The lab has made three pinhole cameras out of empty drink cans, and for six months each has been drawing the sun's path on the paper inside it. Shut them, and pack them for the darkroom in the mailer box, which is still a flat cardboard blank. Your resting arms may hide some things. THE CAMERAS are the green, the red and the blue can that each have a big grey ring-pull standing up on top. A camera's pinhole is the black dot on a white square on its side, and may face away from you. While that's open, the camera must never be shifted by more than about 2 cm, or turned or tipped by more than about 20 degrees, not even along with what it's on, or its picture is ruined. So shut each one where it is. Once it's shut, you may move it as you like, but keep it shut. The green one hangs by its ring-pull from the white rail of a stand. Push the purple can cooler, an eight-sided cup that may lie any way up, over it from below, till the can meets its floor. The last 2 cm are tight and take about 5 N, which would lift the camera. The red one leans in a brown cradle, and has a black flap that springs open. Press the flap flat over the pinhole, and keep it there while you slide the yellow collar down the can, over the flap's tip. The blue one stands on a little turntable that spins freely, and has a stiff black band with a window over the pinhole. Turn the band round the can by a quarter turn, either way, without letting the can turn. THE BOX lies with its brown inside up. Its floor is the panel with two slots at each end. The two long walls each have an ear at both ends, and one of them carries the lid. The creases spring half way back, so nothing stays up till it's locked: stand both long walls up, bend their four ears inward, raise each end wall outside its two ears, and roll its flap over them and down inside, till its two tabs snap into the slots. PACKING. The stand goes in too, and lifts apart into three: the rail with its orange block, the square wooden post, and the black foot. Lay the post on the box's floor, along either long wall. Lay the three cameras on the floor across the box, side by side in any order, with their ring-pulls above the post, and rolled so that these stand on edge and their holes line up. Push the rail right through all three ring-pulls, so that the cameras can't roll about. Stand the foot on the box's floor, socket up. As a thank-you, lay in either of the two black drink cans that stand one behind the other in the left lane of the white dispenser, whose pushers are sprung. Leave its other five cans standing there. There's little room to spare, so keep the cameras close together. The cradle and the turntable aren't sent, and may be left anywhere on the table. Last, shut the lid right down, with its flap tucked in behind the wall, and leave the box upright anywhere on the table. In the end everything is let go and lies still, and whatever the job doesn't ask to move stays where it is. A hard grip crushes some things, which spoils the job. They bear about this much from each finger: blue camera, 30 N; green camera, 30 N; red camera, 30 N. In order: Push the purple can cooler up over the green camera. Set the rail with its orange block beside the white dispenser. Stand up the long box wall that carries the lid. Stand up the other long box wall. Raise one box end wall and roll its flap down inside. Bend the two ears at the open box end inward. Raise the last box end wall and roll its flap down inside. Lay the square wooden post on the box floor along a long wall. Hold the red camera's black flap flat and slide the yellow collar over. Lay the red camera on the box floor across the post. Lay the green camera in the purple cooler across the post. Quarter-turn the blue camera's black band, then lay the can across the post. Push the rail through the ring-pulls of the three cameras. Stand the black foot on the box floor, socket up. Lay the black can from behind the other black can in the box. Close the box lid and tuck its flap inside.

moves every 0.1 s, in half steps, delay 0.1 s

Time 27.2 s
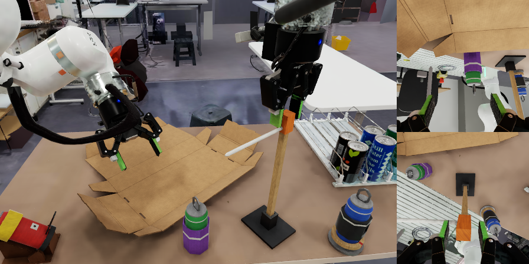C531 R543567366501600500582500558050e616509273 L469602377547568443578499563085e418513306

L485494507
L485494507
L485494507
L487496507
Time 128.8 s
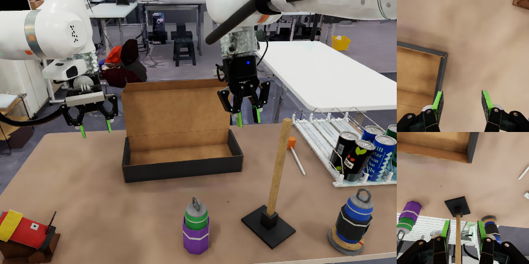C531 R534589404518592465594494534046e591520334 L430603413506600494410503457060e412511300

R502448456481488492500 L485488490494474495500
R507452452477490490500 L483488488494470495500
R504466462481492490500 L489490491496476498500
R504468460479490492500 L487490491496474498500
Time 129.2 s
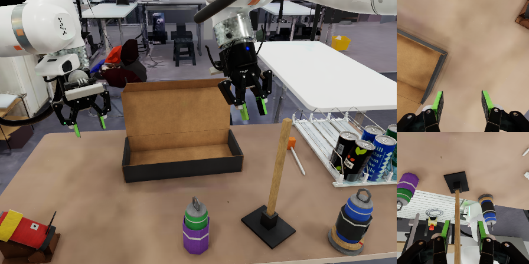C531 R535579393528584453590495543046e587523337 L427600411511599491422503438060e410510299

R509464449475486489500 L483490488492466495500
R510460443471486487500 L477486486493464493500
R507466450475486487500 L479486486494468495500
R505478468483492492500 L491490491496480498500
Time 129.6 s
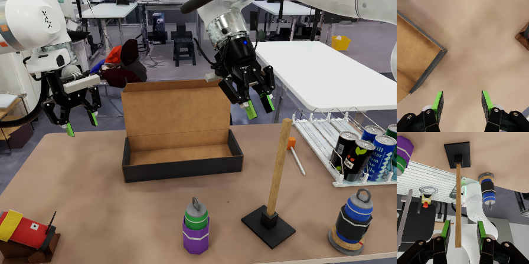C531 R537572382539571442585497553046e584527339 L423597408517598490438503421060e409510297

R505482474486494495500 L495496493496484498500
R507482473486494495500 L490496495496482498500
R505484474489494493500 L491494493496484498500
R502488480490494495500 L493494493498488498500
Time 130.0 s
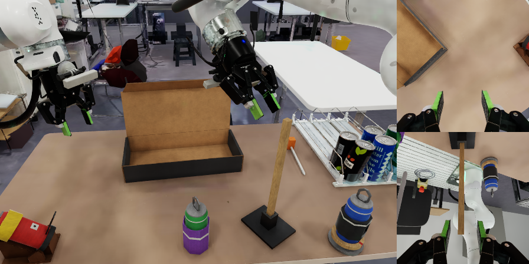C531 R538569377544565438582499557046e582528340 L421596407520597490447502415060e407510296

R504488484492496495500 L494498495498490498500
R503492490494498497500 L496500498500492500500
R500496496 L494496495498488500500
L491494493496482498500
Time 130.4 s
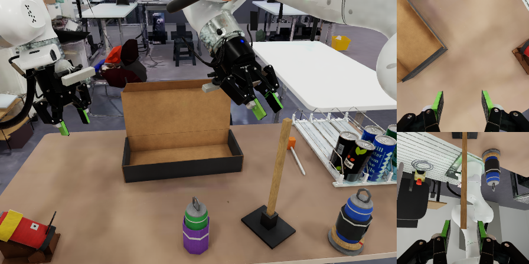C531 R538567374546562436581500559046e581529340 L421595406522597490454501411060e406509295

L487494493496482498500
L489494493496482498500
L496496496498490498500
hold
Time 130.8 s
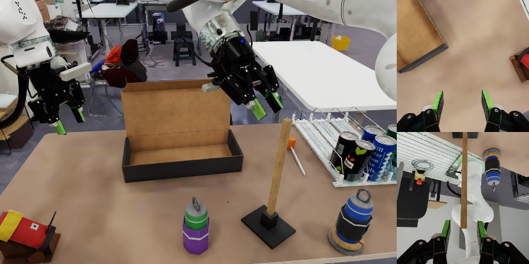C531 R538567375546561436581500558046e581529341 L419594405525596490464500407060e405509294

hold
hold
hold
R509514487
R517526476
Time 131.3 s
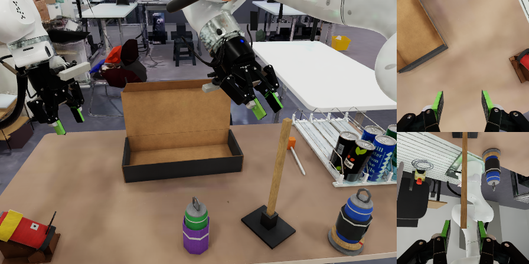C531 R539568374547561436581499558046e582528339 L419594405525596490464500407060e405509293

R517530470
R513520475
R510516483
R509516487
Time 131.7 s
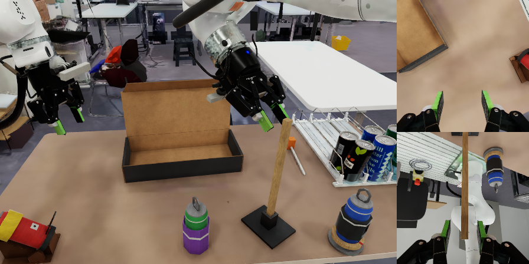C531 R542572369547561436581499559046e586522335 L419594405525596490464500407060e405509293

R507514489
R507510489
R507510489
R507510489
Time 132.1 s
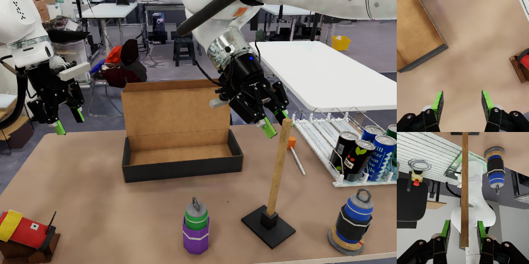C531 R544574367547561436581499559046e587520332 L419594405525596490464500407060e405509293

R507510489
R505508494
R502504498
hold
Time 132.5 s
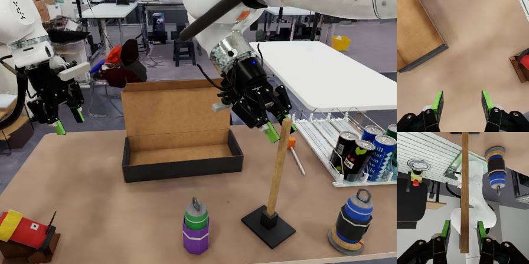C531 R544576366547561436581499559046e588519331 L419594405525596490464500407060e405509293

hold
hold
R500500500500500500460
R500500498500500500460
R500500498500500500460
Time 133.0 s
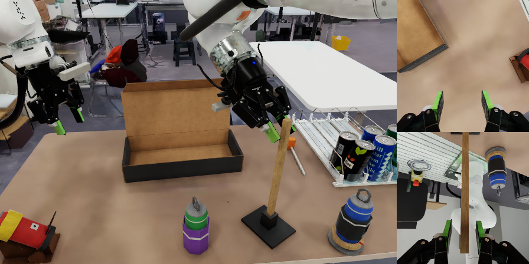C531 R544576366546561436581500558026e588519331 L419594405525596490464500407060e405509293

R500500500500500500469
R500500500500500500479
R500502500500500500487
R500502500500500500487
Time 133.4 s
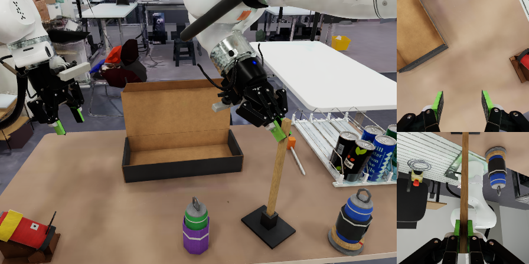C531 R544574366546561436581500558013e588519330 L419594405525596490464500407060e405509293

R500502500500500500487
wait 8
R500484500
R500466500
R500450500
R500446500
R495448510501498506490
R490444519501496512490
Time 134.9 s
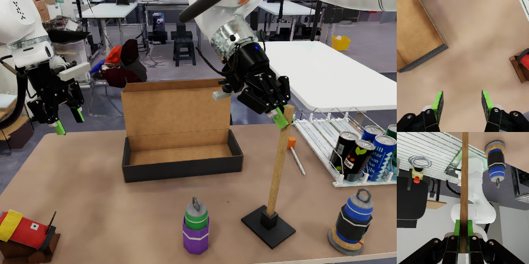C531 R544565367545564437580502559013e588519331 L419594405525596490464500407060e405509293

R482468536504492524490
R477500546505490533490
R477522552504490537490
R479518546504488537490
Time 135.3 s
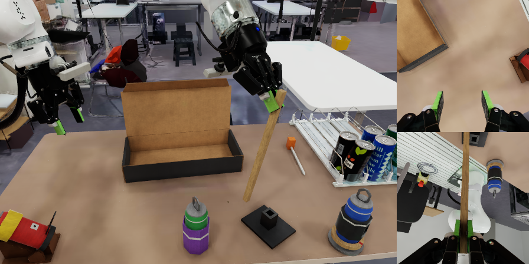C531 R539565376534574442574517565013e589520332 L419594405525596490464500407060e405509293

R477514546504488537490
R477514544506490535490
R477518544504490535490
R479518544504488537490
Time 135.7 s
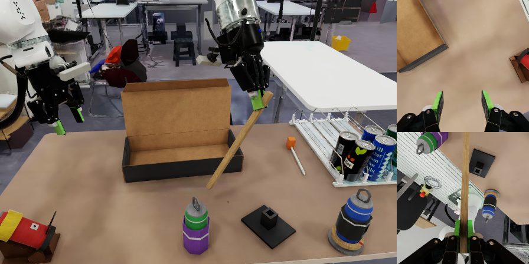C531 R533570387515584448559535573013e592519333 L419594405525596490464500407060e405509293

R480520540504490537490
R480524540504490537490
R480530540504488537490
R476532542506490537490
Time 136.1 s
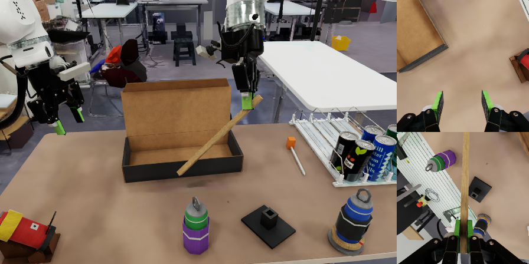C531 R529575396498587451544545578013e595518333 L419594405525596490464500407060e405509293

R476538542505492533490
R480542540505492531490
R480538534504492524490
R481542532502492522490
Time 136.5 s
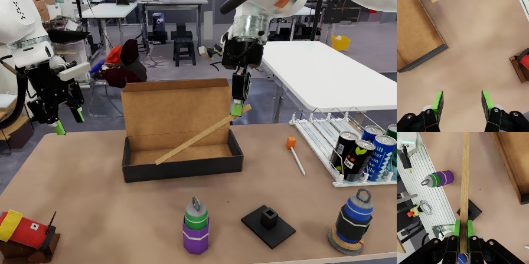C531 R524586405480586454526550582013e598519335 L419594405525596490464500407060e405509293

R481544532504492524490
R483546532504494524490
R485546531503492526490
R479544532503490526490
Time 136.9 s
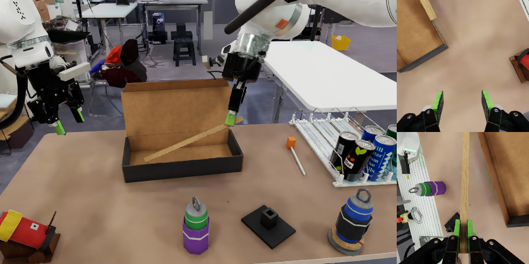C531 R521595411468583455514551585013e598521339 L419594405525596490464500407060e405509293

R481548532502494524490
R483548532502494524490
R481544532503492526490
R479542530504492524490
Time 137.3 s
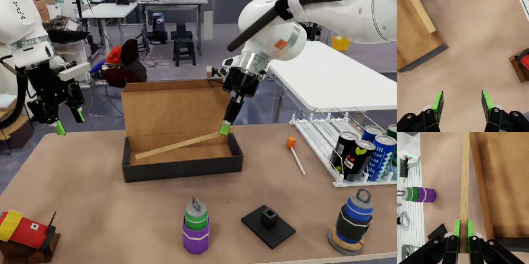C531 R517607418456578455500550586013e599526345 L419594405525596490464500407060e405509293

R481548528504492524490
R483550526504492524490
R488544523502494520490
R491548513499498512490
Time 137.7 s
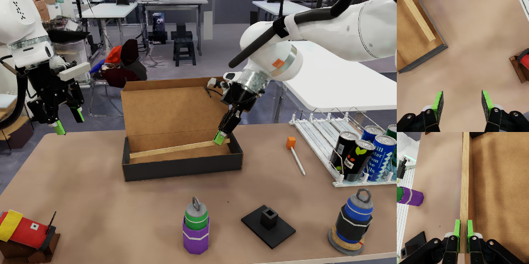C531 R514620424446571454487547587013e600532352 L419594405525596490464500407060e405509293

R491544505
R494540499
R496534500
R498524500
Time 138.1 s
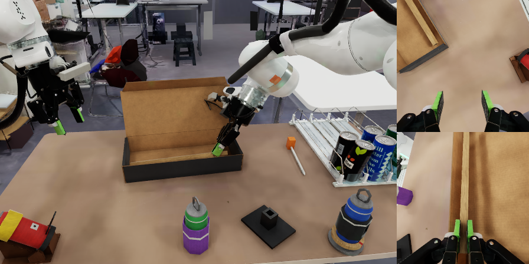C531 R514629424445570454487548587013e600536356 L419594405525596490464500407060e405509293

R498522500
R498518500
R498514502
R498508502
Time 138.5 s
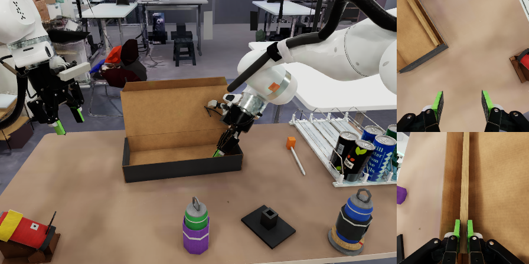C531 R514635423445570454487548587013e600538357 L419594405525596490464500407060e405509293

R498506500
R498506500
R498510500
R498512498
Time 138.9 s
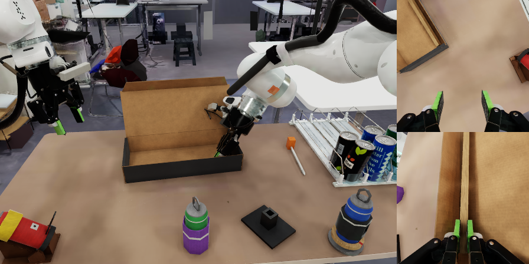C531 R514637423445570454487547587013e600538357 L419594405525596490464500407060e405509293

R498504500
hold
R498496502
R498496502
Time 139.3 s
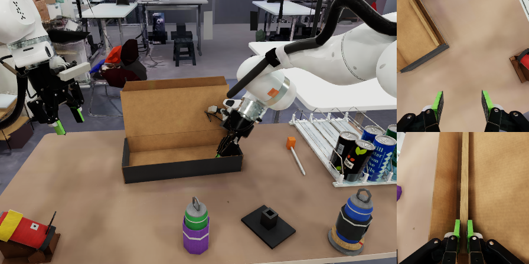C531 R514638423445570454487547587013e599539358 L419594405525596490464500407060e405509293

R498496502
R498496502
hold
hold
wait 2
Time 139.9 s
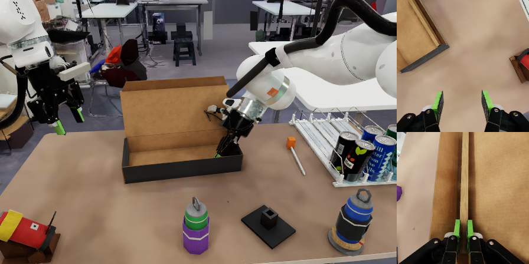C531 R514638423445569454486547587013e599539358 L419594405525596490464500407060e405509293

R500498500500500500514
R500498500500500500508
R500500500500500500508
hold
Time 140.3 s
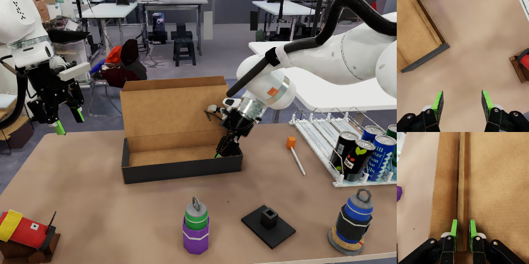C531 R513638423445569454486547587021e599539358 L419594405525596490464500407060e405509293

hold
hold
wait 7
R520468516
R541438534
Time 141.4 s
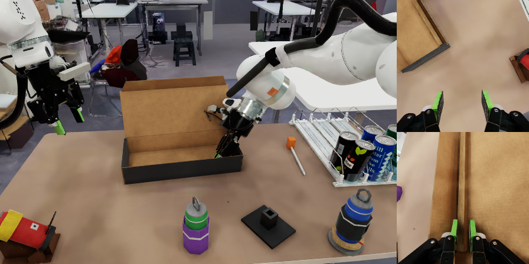C531 R514637424445570454487547587021e600538358 L419594405525596490464500407060e405509293

R556414544
R552422540
R524464519
R504492504
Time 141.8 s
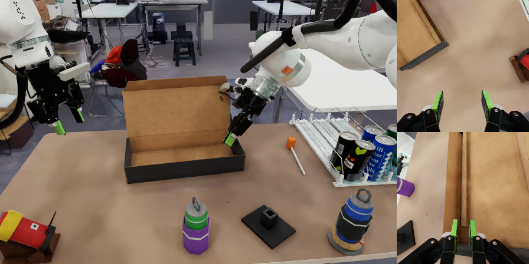C531 R524621432445569454487547587021e604537357 L419594405525596490464500407060e405509293

R494508495
hold
hold
hold
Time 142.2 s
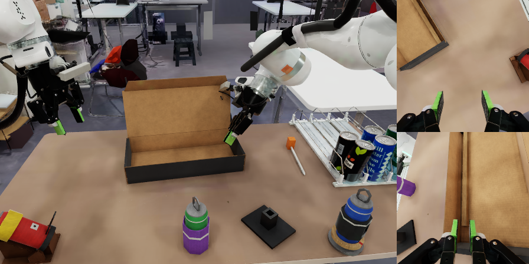C531 R524622432445569454487547587021e604536356 L419594405525596490464500407060e405509293

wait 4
R518480486500500500540 L503500486499508506500
R535462469500500500540 L505500472497516512500
R546450459500500500540 L508498465495518514500
R529472473500500500540 L502498480497510508500
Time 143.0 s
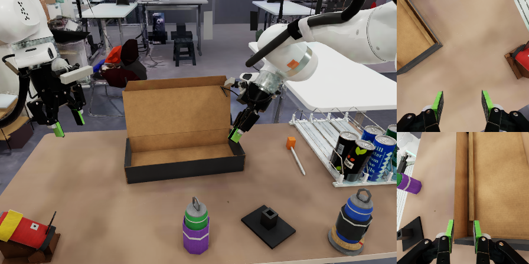C531 R530615427445570454487547587044e605532353 L420594401517598486456495410060e405509291

R525482474498502500540 L502500478497514510500
R534476467496504498531 L503500468497520514500
R542466464496504498521 L509498467497518514500
R533468469489514491511 L508498463495522514500
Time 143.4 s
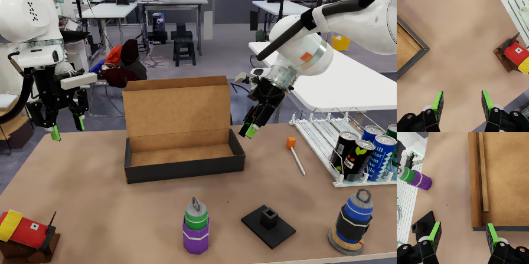C531 R538608420445570453492551586084e608524345 L421594394506598482444489418060e405508288

R523486472479522486500 L503500454492528517500
R525488472478524484500 L509498451494530521500
R529480471480524484500 L509498451496528520500
R529480471480524484500 L507502450494528519500
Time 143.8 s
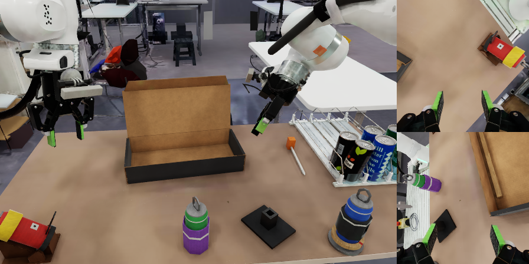C531 R543605415445569452514564576085e609520339 L422594384487597478430476433060e404508284

R527486469478524484500 L507504452494530519500
R527486471478524484500 L509506455494530519500
R529484471478524484500 L507508454494528519500
R529482469478524482500 L505514452494528519500
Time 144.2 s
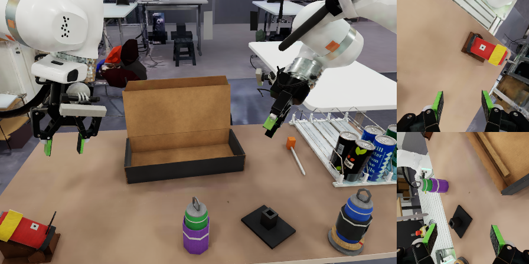C531 R549601409445567450535572559085e610516333 L424595374468593479422462451060e403508279

R529484469478524484500 L509520451494530519500
R527486471480524484500 L509524449494530519500
R529486471480526484500 L507526448494530519500
R527484471478526484500 L507528450494530519500
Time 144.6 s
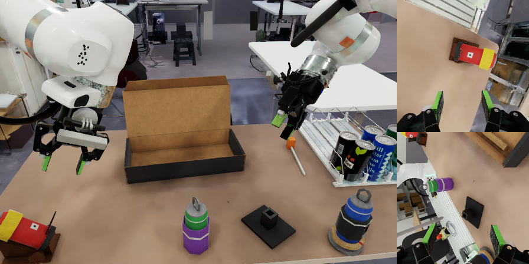C531 R555598403444566450552575541085e611513327 L426600364453587483419450469060e402508276

R527486469478524484500 L507532452494528519500
R529490471478524484500 L507532454494528519500
R529490471478524482500 L507532454494530519500
R527490471478524484500 L505516472497518510500
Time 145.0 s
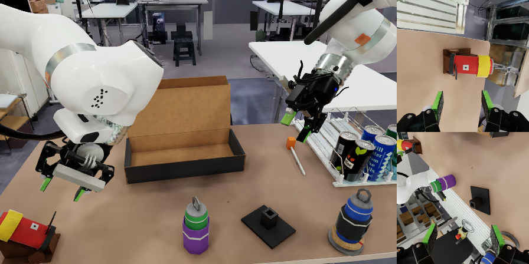C531 R561595397443565449567572517085e612511321 L428607354438578491423437490060e402508274

R527492471480524484500 L501504492
R529498471478524484500 L497496508
R529498469478524482500
R529500469478524482500
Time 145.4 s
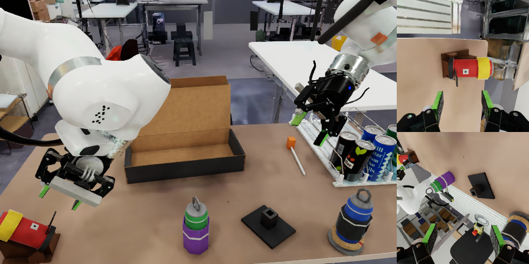C531 R567594391442563449577564492085e612509315 L428607353437577493423437491060e401508273

R534502465480524482500
R538508462480524484500
R540512460478524484500
R540516460478524484500
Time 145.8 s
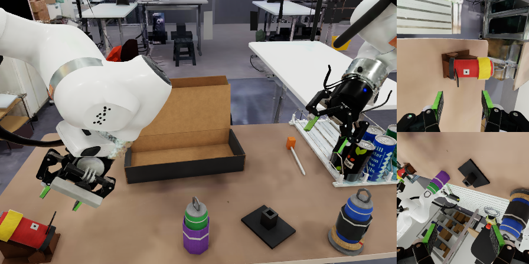C531 R575594384440562450580550467085e613507309 L428607353437577493423437491060e402508273

R540516462478524482500
R540520462478524482500
R540524460478524482500
R540528460478524482500
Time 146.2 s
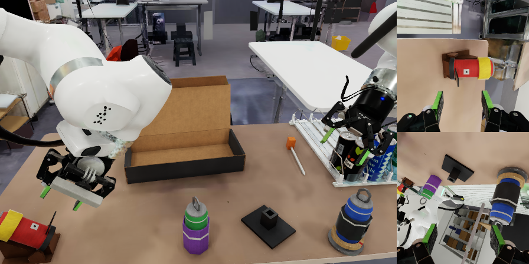C531 R583598376439561450577532445085e613507304 L428607353437577492423437491060e402508273

R540526462480524482500
R535524467482522484500
R531522471485518486500
R525520476487514489500
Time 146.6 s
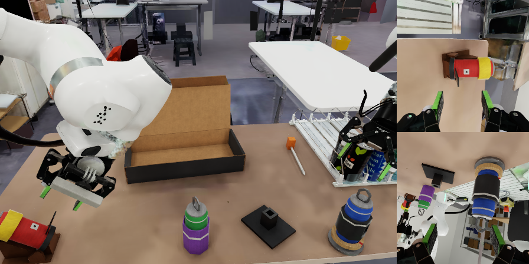C531 R591603369437561451569514429085e613506300 L428607353437577492423437491060e402508273

R511512487493506493500
R511508491495506493500
R513510489493508493500
R516512486495508493500
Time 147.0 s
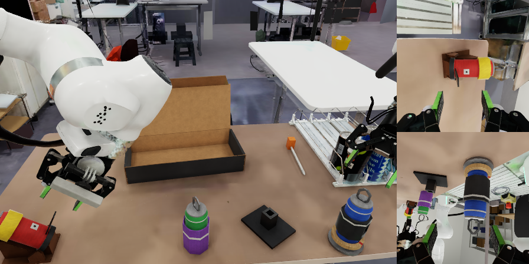C531 R594605366437561452565506424085e613506298 L428607353437577492423437491060e402508273

R513510487494506495500
R511508491495504493500
R511508491495504493500
R511508489494506495500
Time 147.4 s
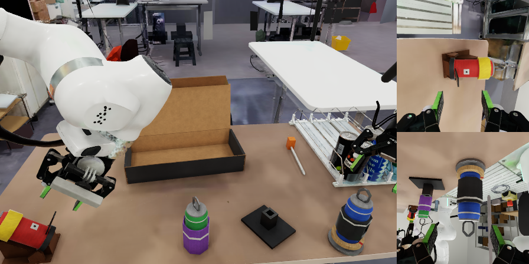C531 R596606364437561452562501421085e613506298 L428607353437577492423437491060e402508273

R509508493496504496500
R504506496
hold
hold
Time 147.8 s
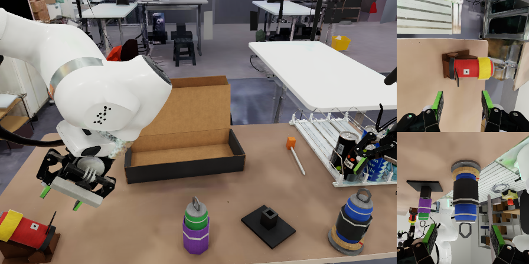C531 R596606363438561452561499421085e613506297 L428607353437577492423437491060e402508273

hold
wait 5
L486514497
L473528493
L465540492
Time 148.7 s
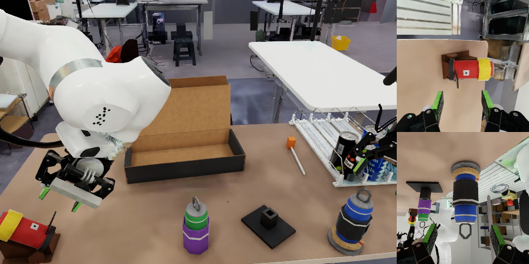C531 R596607363438562452561499421085e613506297 L425611352437577491423436491060e401508273

L467538493
L468528495
L468520497
L466510499
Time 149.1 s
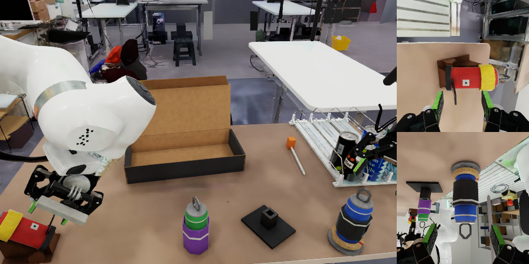C531 R596607363438562452561499421085e613506297 L419616351437577492423436491060e399508271

L468504497
L468502497
L470500499
L470500499
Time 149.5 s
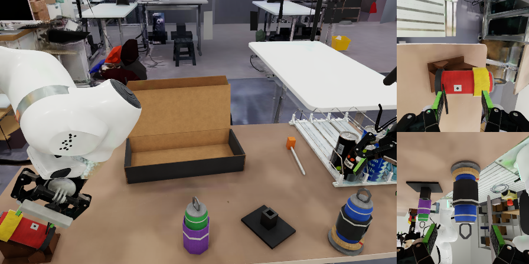C531 R596607363438562452561499421085e613506297 L412616350437577492423437491060e396509267

L474498499
L482498498
L486500499
L484502500
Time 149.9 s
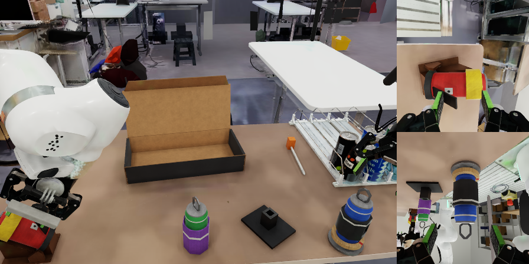C531 R596607363438562452561499421085e613506297 L409616350437577492423437491060e394510265

L484502500
L488504501
L490506499
L488508499
